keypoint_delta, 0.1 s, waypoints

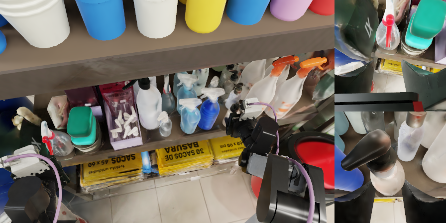R 257 750 397, -18 32 93, 98 2 19, 42. L -320 638 180, -38 36 85, 91 0 41, 47. Camera 816, 2 87 49, 100 -2 0

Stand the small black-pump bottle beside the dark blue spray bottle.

R488502498536499507454497492 L500500500506502502497502499
